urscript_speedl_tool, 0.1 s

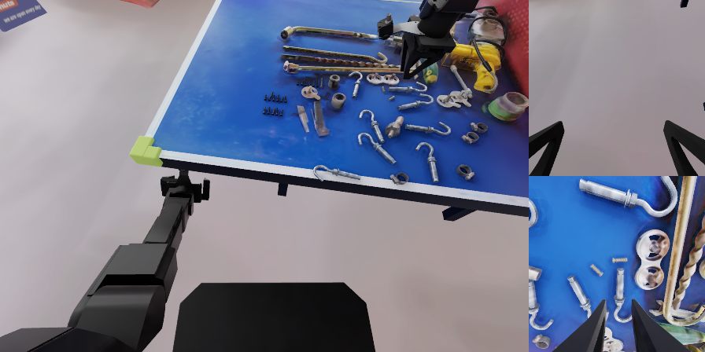R 326 347 477, -1 100 0, 8 0 100, 25. L -257 696 386, -11 55 83, 98 18 1, 99. Base. Camera 407, 0 87 50, 100 0 0

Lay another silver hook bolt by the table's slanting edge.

speedl(in_tool([-0.090, -0.011, 0.000, 0.02, -0.03, 0.03]), a=5) # right
rq_move(179) # right
speedl(in_tool([0.000, 0.000, 0.000, 0.00, 0.00, 0.00]), a=5) # left
rq_move(3) # left
set_base([0.000, 0.000, 0.00])
